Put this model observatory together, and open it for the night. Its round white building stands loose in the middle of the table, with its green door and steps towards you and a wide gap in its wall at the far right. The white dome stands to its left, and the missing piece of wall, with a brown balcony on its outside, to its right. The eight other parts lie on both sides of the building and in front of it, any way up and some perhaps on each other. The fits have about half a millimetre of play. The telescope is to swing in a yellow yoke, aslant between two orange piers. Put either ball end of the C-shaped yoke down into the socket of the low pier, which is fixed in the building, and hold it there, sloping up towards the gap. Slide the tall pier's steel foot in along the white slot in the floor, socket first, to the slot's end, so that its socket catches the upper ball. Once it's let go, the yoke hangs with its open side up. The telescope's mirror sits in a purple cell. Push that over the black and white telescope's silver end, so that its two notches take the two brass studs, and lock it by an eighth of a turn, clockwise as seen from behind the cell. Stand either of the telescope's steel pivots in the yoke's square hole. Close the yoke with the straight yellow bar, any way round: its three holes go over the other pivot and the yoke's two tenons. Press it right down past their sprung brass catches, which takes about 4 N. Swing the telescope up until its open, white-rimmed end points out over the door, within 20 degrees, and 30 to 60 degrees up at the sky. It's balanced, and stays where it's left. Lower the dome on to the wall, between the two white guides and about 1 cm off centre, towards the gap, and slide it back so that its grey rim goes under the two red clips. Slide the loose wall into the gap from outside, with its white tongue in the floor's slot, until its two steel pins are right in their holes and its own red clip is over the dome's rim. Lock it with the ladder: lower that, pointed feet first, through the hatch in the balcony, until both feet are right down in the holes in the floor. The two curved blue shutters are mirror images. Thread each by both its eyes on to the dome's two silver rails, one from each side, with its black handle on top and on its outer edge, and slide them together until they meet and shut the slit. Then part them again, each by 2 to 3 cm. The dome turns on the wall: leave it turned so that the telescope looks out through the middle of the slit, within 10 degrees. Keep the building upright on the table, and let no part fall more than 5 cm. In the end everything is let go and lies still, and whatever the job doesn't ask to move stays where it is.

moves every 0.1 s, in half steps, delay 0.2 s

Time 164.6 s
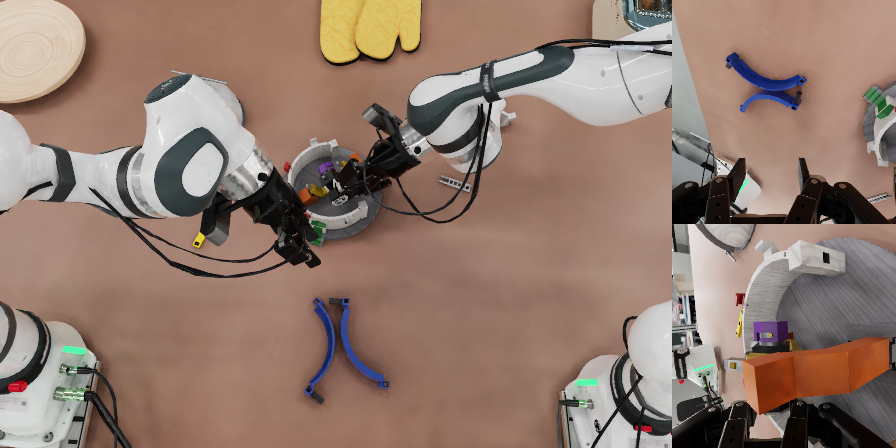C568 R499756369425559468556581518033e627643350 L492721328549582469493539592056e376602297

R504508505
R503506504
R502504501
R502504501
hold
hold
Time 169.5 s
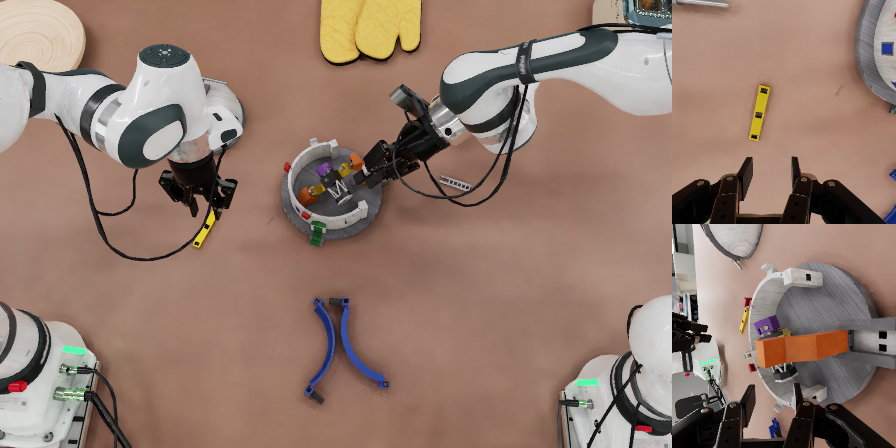C568 R511748374426559469556580520042e634634343 L438747356498597475598497482042e377604307

R495500504 L489520533500520504500
R496500503 L487520532500520504500
L486520533499520506500
L490520531501516507500
L492520532501516507500
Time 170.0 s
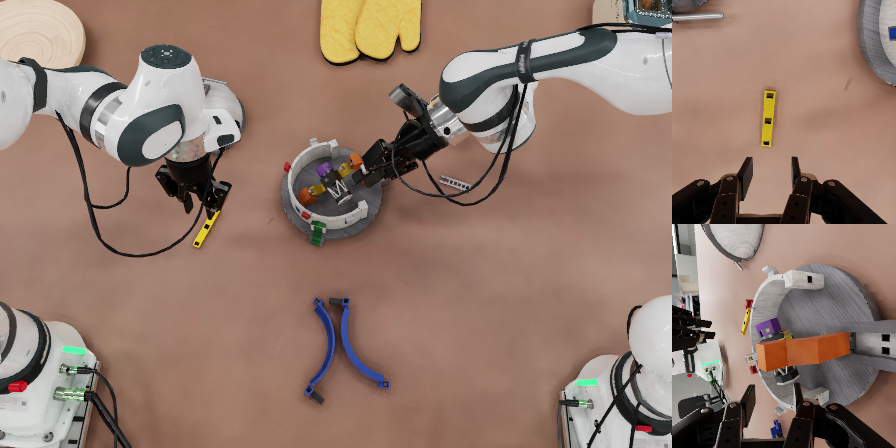C568 R510748374425558469555581519042e635635344 L434749357495597475595497469042e378604308

L493520530500516504500
L493518528500514504500
L496516528500510504500
L499514527500506504500
L500514525500504504500
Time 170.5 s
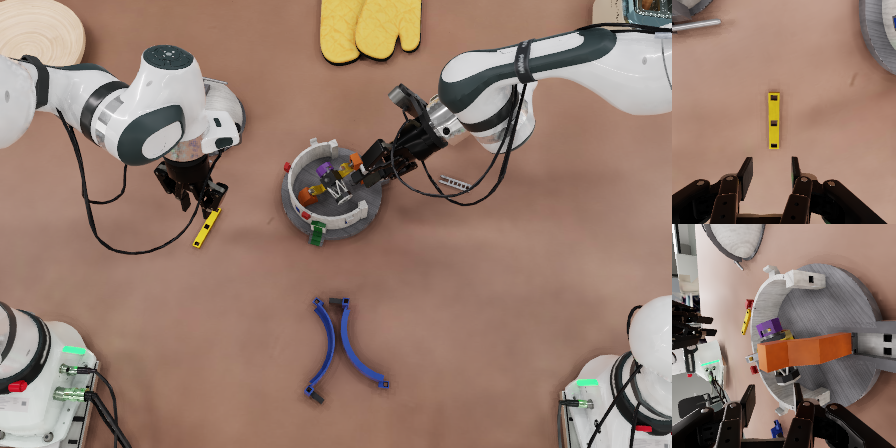C568 R510748374425558469555581519042e634635344 L432750358492597476592498462042e379604309

L503512524500504504500
L501514523500504504500
L502512522
L503510515
L503506506
